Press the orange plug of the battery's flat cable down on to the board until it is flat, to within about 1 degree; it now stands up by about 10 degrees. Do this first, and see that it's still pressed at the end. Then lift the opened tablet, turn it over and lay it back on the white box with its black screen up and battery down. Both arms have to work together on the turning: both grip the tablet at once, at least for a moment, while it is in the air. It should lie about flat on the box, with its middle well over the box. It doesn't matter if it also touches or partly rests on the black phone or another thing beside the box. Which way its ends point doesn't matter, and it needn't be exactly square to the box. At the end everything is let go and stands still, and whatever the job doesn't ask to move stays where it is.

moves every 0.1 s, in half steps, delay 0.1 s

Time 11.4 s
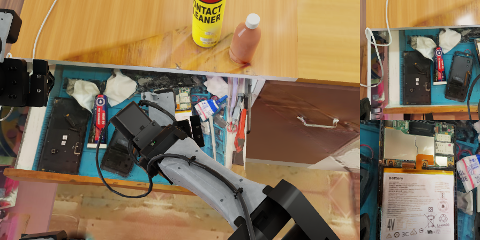C571 R493694311513585551597479511097 L431632313505589546600499491098

R498534504
R502526502
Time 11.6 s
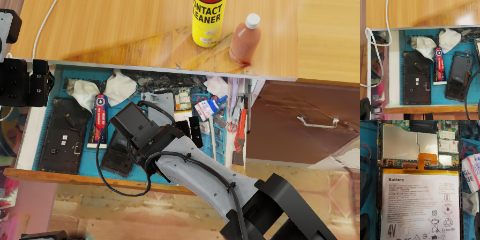C571 R492696312513585550597479510097 L431632313505589546600499491098

R504522499
R510522497
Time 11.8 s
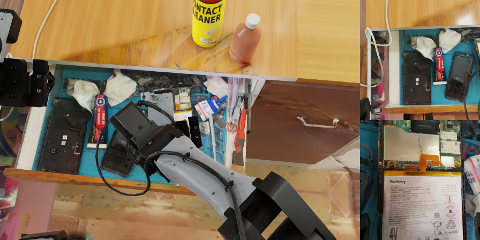C571 R492697312513585551597480510097 L431632313505589546600499491098

R517524496498502502500
R521528496497500508500
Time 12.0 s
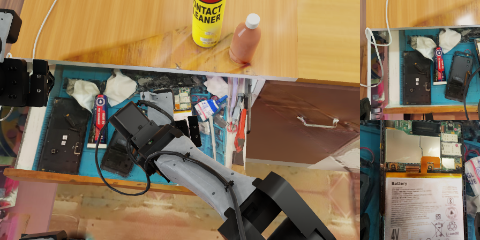C571 R492697312512585551598480509097 L431632313505589546600499491098

R519528494494500515500
R512522498495500524500
